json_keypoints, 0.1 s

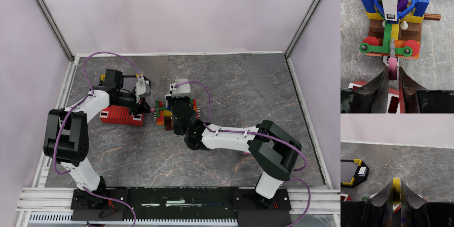R 360 6 227, 100 8 1, 8 -100 1, 9. L 347 127 106, 14 -84 -52, -99 -17 1, 11. Camera -172 6 956, 50 3 -86, 1 -100 -3
{"right": {"points": [240.2, -4.0, 226.0, 358.6, 20.1, 226.9, 361.0, -8.7, 227.3]}, "left": {"points": [331.1, 228.1, 168.4, 331.9, 124.1, 106.5, 362.9, 129.4, 106.1]}}

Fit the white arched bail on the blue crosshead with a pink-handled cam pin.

{"right": {"points": [240.3, -3.6, 221.2, 358.8, 18.2, 220.7, 360.7, -1.7, 221.3]}, "left": {"points": [331.1, 228.1, 168.3, 337.5, 125.1, 106.3, 357.2, 128.4, 106.1]}}
